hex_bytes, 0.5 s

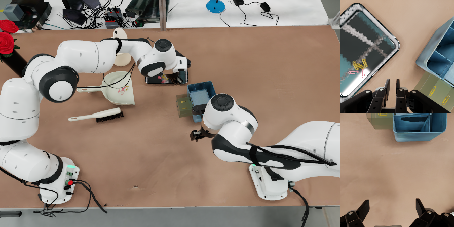R 162 955 308, 1 100 0, 98 -1 20, 88. L 24 1033 662, 15 98 11, 71 -3 -71, 16. Camera 1141, 0 91 41, 100 0 0

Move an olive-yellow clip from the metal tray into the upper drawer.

80080080080080080000295A5419968A271644FCFD
